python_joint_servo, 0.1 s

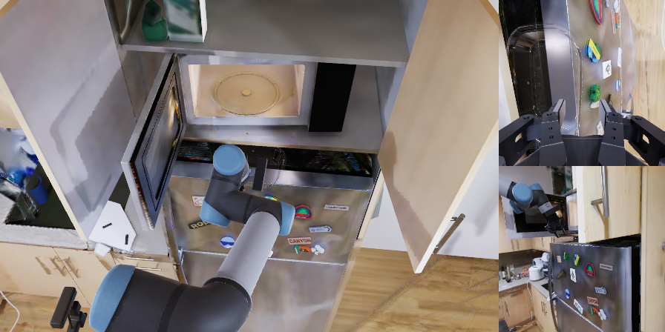R joints -196 -98 123 -143 -87 84, 525 -1 249, 46 -8 -88, -87 14 -47, 42. Camera -326 -48 1336, 64 2 -77, 3 -100 0
arm.servo_j([-3.429, -1.703, 2.142, -2.498, -1.516, 1.463])
arm.gripper.move(0.042)

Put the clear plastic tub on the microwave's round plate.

arm.servo_j([-3.414, -1.597, 2.157, -2.621, -1.523, 1.476])
